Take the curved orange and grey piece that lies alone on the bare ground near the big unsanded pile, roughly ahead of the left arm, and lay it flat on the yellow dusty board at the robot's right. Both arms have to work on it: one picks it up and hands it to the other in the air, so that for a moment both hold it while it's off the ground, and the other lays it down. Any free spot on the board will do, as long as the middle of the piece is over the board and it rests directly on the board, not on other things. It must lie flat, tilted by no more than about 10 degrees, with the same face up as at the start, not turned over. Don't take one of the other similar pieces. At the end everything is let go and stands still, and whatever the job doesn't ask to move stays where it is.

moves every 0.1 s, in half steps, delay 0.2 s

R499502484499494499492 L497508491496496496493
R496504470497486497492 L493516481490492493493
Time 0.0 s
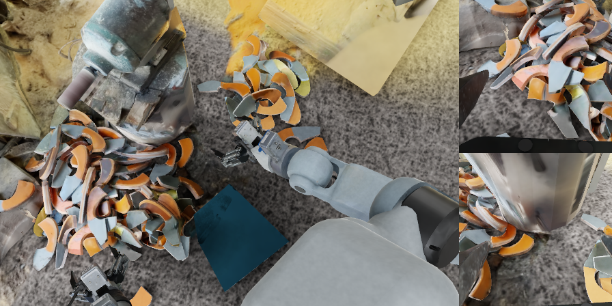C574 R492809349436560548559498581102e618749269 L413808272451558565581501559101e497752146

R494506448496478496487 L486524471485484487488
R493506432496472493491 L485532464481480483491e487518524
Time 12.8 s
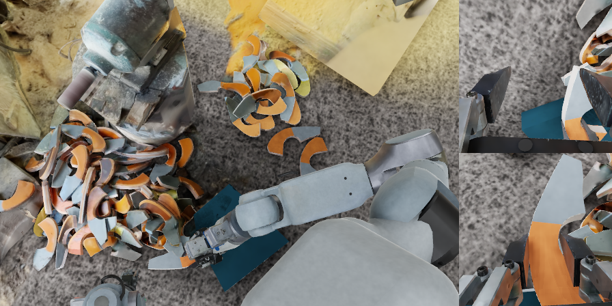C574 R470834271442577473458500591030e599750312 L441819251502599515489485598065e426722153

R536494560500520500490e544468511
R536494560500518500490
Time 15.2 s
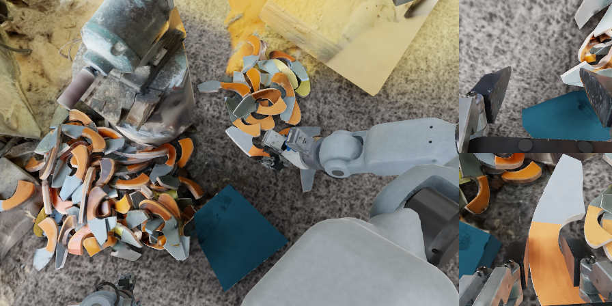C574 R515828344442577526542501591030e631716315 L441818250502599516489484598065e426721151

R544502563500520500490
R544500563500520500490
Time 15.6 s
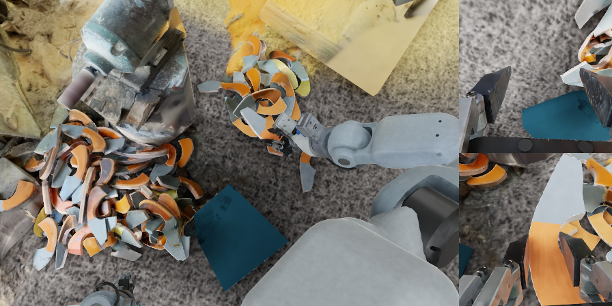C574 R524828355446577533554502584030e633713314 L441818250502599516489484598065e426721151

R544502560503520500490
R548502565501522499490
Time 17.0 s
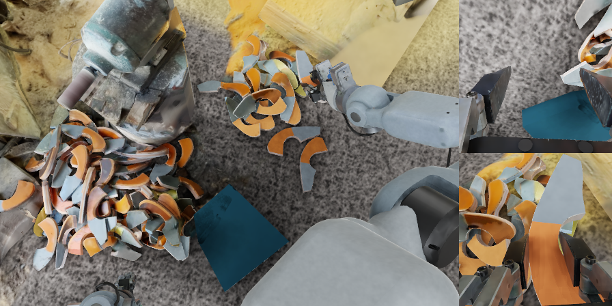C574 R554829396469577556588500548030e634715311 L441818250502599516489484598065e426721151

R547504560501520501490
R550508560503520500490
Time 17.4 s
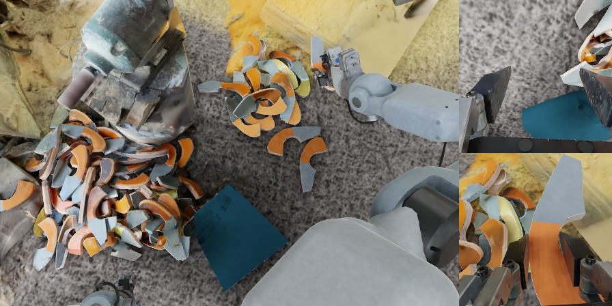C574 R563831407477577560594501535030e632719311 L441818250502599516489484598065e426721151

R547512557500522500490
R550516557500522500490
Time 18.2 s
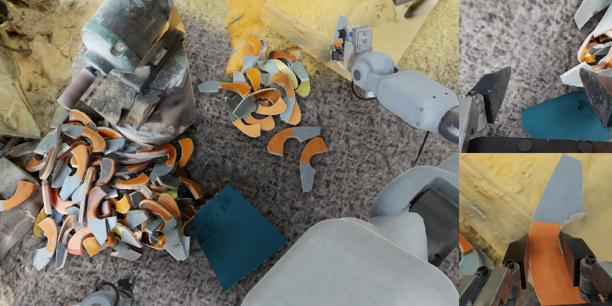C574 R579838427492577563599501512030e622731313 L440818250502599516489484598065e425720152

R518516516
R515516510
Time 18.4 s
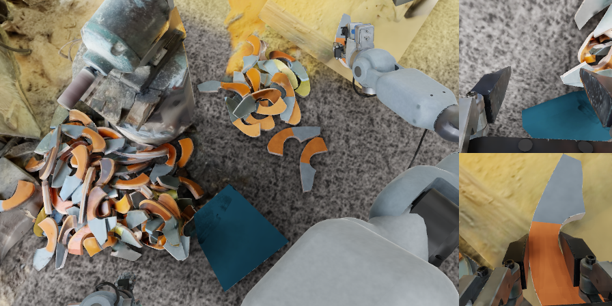C574 R581839429492577563599501511030e621732313 L440818250502599516489484598065e425720152

R511516509
R510514507
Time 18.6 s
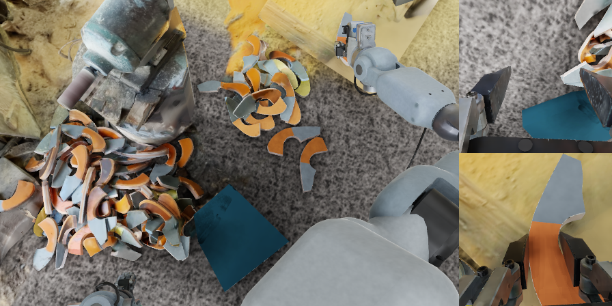C574 R582841430493577563599501510030e620733314 L441818250502599516489484598065e425720152

R510512507
R511512509
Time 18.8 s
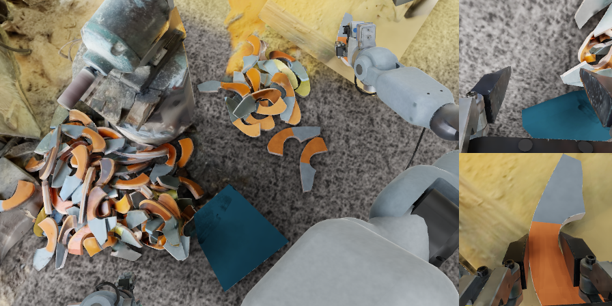C574 R582842431493577563599501510030e619733314 L441818250502599516489484598065e425720152

R508510509
R507506504
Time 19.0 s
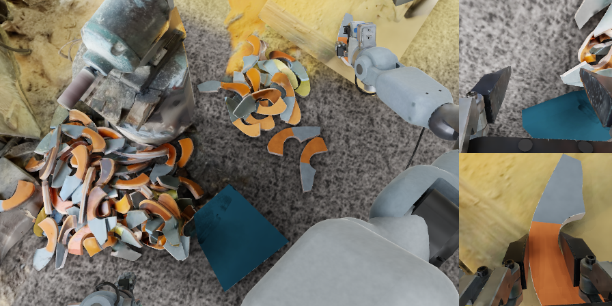C574 R583843431493577563599501511030e618734315 L441818250502599516489484598065e425720152

R504502501
hold
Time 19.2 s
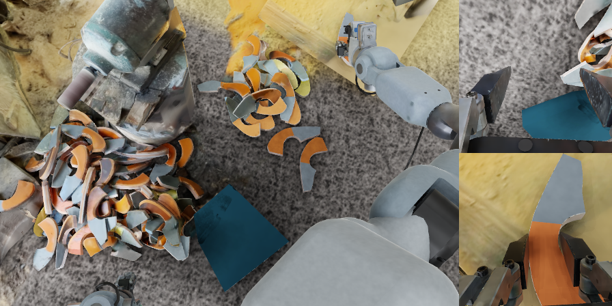C574 R583844432493577563599501510030e617734315 L441818250502599516489484598065e425720152

hold
hold
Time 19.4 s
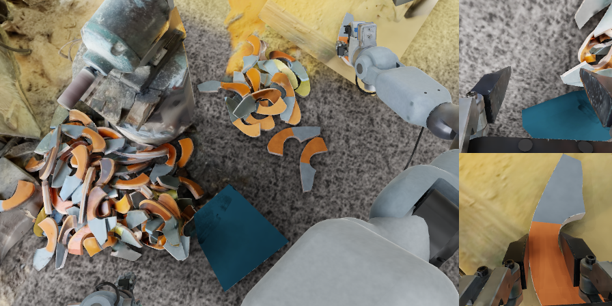C574 R584844432493577563599501510030e617734315 L441818250502599516489484598065e425720152

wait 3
R500504500
R500506500
R500506500
R499506501
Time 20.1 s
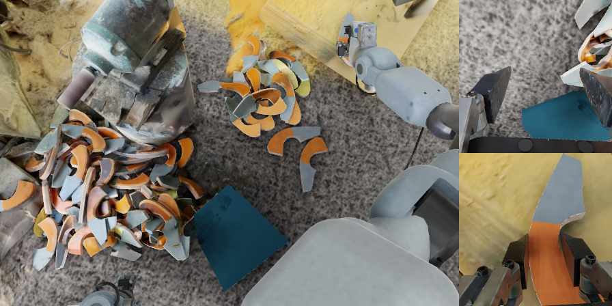C574 R584844432493577563599501510030e617735315 L441818250502599516489484598065e425720152

R499506501
R500506500
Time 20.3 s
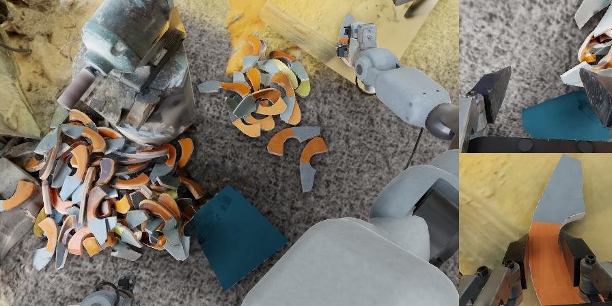C574 R584845432493577563599500510030e616735315 L441818250502599516489484598065e425720152

R501506501
R500500500
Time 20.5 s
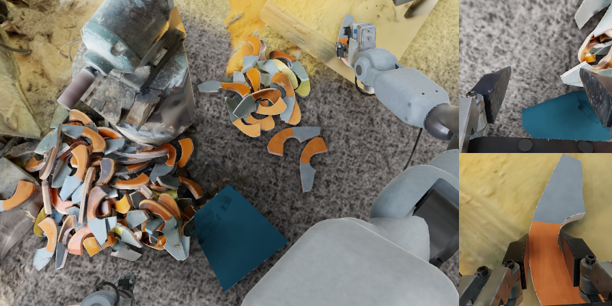C574 R584845432493577564599501510030e616735315 L441818250502599516489484598065e425720152

R500500500
hold
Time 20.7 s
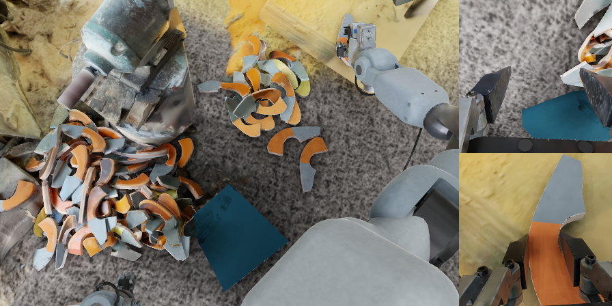C574 R584845432493577564599501510030e616736315 L441818250502599516489484598065e425720152

hold
R500500500500500500529
R500500500500500500529
R500500500500500500525
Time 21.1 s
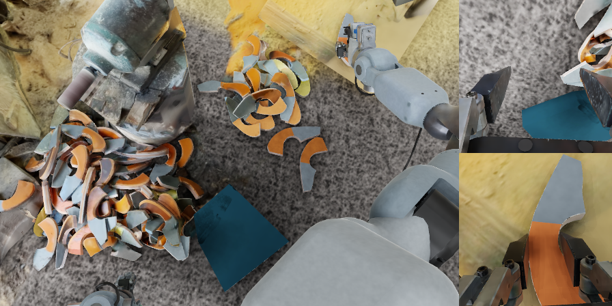C574 R584845432493577564599500510033e616736315 L441818250502599516489484598065e425720152

R500500500500500500508
hold
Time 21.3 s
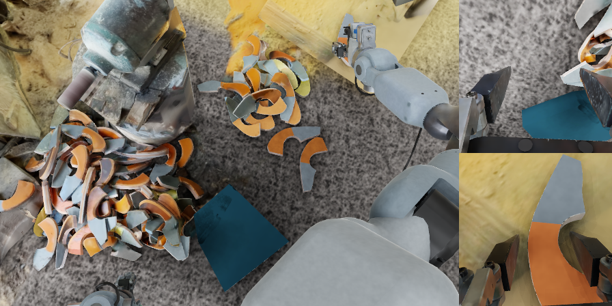C574 R584845432493577564599500510057e616736315 L441818250502599516489484598065e425720152

hold
hold
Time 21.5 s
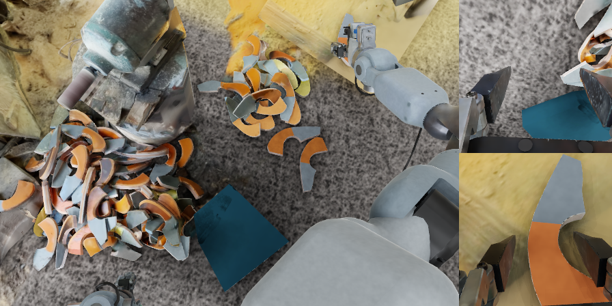C574 R584846432493577564599500510058e616735315 L441818250502599516489484598065e425720152

hold
R502486493
R502474487
R500450480
R499436476
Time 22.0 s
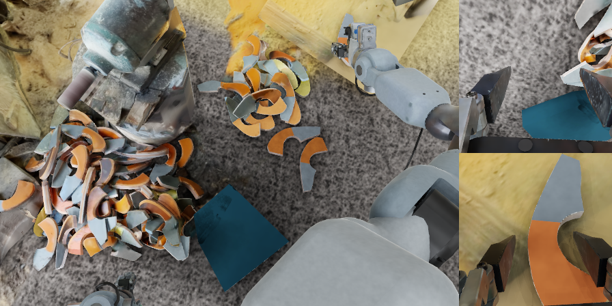C574 R584843431493577564600500510058e619733314 L441818250502599516489484598065e425720152

R496426479
R495426480
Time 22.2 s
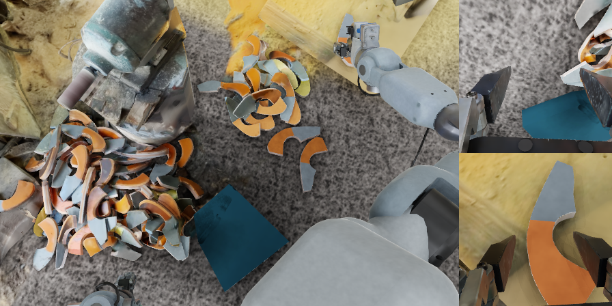C574 R585837429494577564600500509058e623729313 L441818250502599516489484598065e425720152

R495440489
R494456491
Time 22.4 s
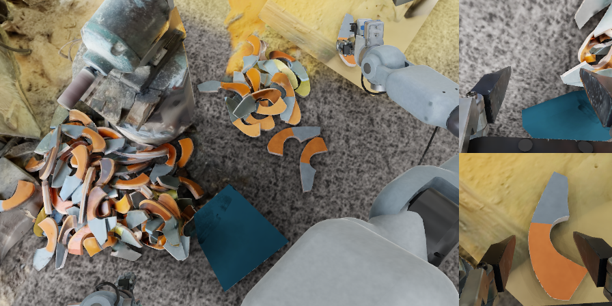C574 R585830427494577564600500509058e628724312 L441818250502599516489484598065e425720152

R497478494
R496492499
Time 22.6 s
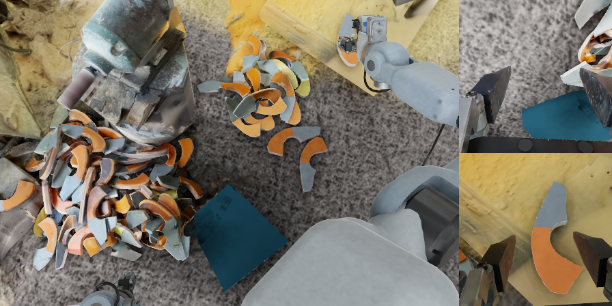C574 R585825426493577564600501510058e630721312 L441818250502599516489484598065e425720152

hold
hold
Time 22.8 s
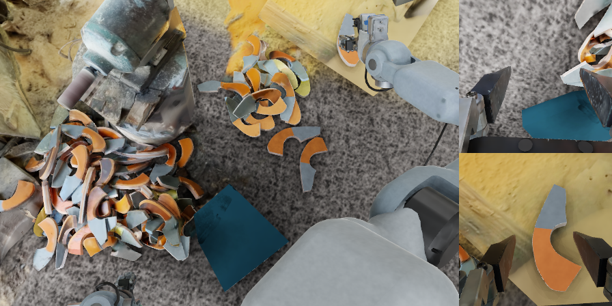C574 R585824426493577564599500510058e631720312 L441818250502599516489484598065e425720152

hold
hold
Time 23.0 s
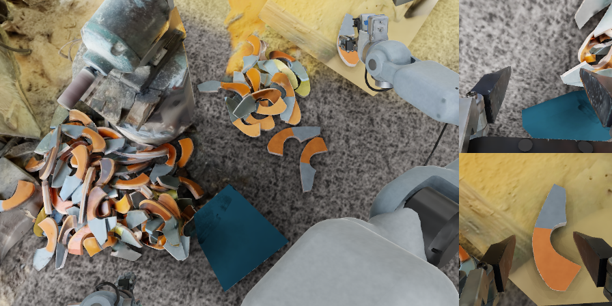C574 R585824426493577564599500510058e631720312 L441818250502599516489484598065e425720152

hold
hold
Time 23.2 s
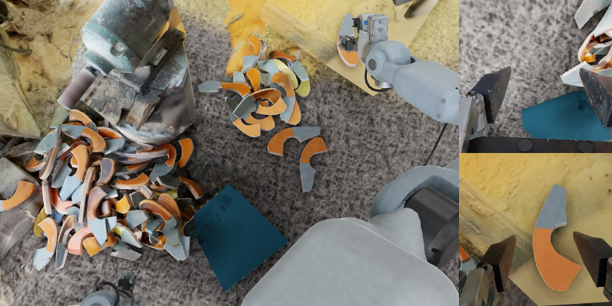C574 R584824426493577564599500510058e631720312 L441818250502599516489484598065e425720152

hold
hold
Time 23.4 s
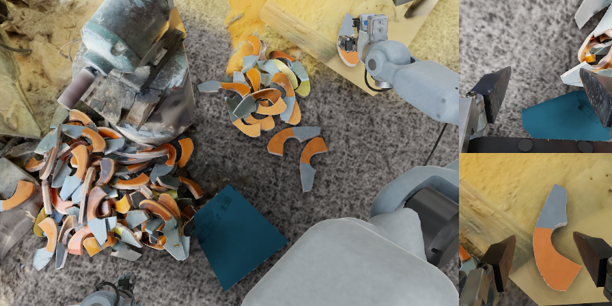C574 R584824426493577564599501510058e631720312 L441818250502599516489484598065e425720152

hold
hold
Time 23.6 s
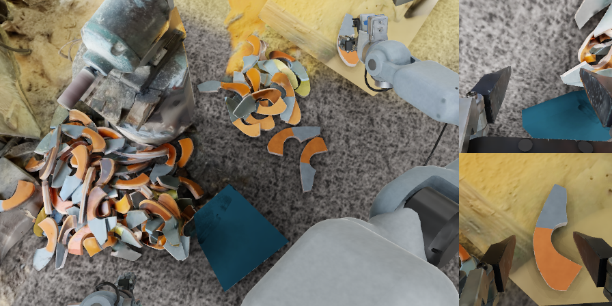C574 R584824426493577564599501510058e631720312 L441818250502599516489484598065e425720152

hold
hold
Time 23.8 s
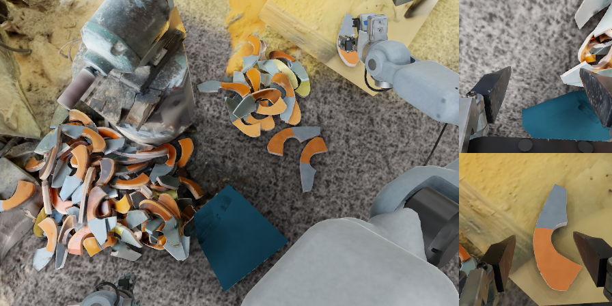C574 R584824426493577564599501510058e631720312 L441818250502599516489484598065e425720152

done
